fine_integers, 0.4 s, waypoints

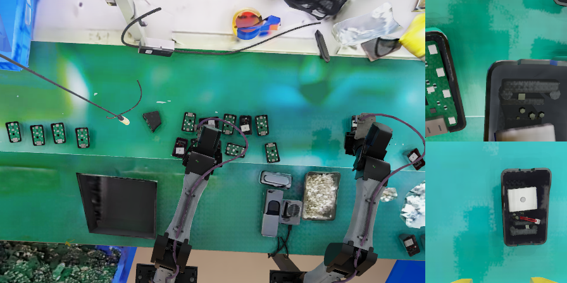R 504 -360 142, 45 -10 -89, 0 -99 11, 26. L 427 106 95, 17 -9 -98, 6 -99 11, 3. Camera 374 98 1489, 7 0 -100, 5 -100 1
50413,-36019,14170,29479,371,7019,2586,42679,10596,9496,30294,1118,2501,314

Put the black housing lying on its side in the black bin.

50415,-36021,14170,29475,394,7017,2624,42691,10623,10635,30181,1103,2894,0
